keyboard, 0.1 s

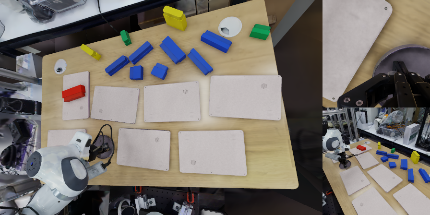R -475 684 -118, 1 100 -3, -89 -1 -45, 2. Camera 700, -28 95 11, 96 28 0

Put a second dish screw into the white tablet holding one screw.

> d16 r11 s1 k2 e2 j1 x2
